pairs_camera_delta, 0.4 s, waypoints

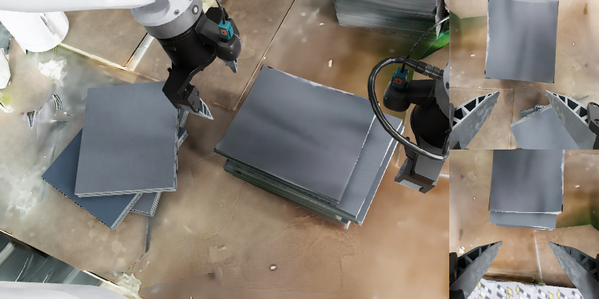R 237 3 644, -4 35 94, 41 -85 33, 81. L -10 -85 733, 36 48 80, -42 85 -33, 82. Camera 737, -16 -42 -89

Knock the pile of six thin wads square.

R: position x=+7 y=+26 z=+31 rotation rx=+0.2 ry=+0.0 rz=+0.3 grip=+1 | L: position x=+18 y=+11 z=+47 rotation rx=+0.0 ry=-0.1 rz=+0.0
